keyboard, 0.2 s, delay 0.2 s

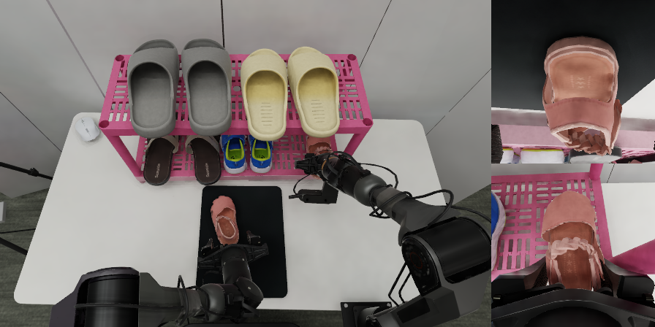R 220 755 400, 4 82 57, 100 -1 -5, 59. L -28 785 188, -13 72 68, -98 2 -20, 89. Camera 866, 1 89 46, 100 -1 0

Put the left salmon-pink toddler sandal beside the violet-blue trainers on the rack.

R> x40
